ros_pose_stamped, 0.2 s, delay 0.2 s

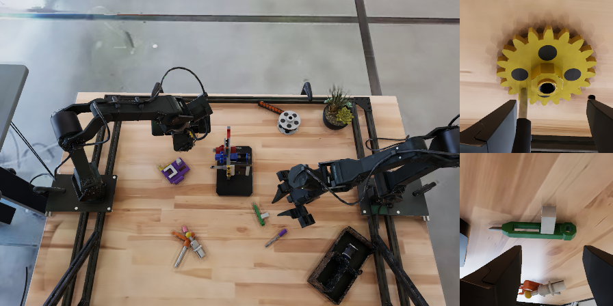R -52 -127 61, -21 60 -77, -92 -38 -4, 37. L 225 180 66, 38 4 -93, -8 100 1, 41. Camera -300 14 1030, 41 1 -91, 1 -100 0
right_pose: {position: {x: -0.0515, y: -0.1268, z: 0.0611}, orientation: {x: -0.785, y: 0.519, z: 0.270, w: 0.203}}
right_gripper: {position: 0.0366}
left_pose: {position: {x: 0.2253, y: 0.1799, z: 0.0661}, orientation: {x: -0.036, y: 0.980, z: 0.012, w: 0.193}}
left_gripper: {position: 0.0414}

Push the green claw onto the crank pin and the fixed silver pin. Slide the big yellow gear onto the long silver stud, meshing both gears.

right_pose: {position: {x: -0.0538, y: -0.1282, z: 0.0523}, orientation: {x: -0.777, y: 0.529, z: 0.275, w: 0.201}}
right_gripper: {position: 0.0369}
left_pose: {position: {x: 0.2254, y: 0.1799, z: 0.0664}, orientation: {x: -0.036, y: 0.981, z: 0.011, w: 0.193}}
left_gripper: {position: 0.0418}
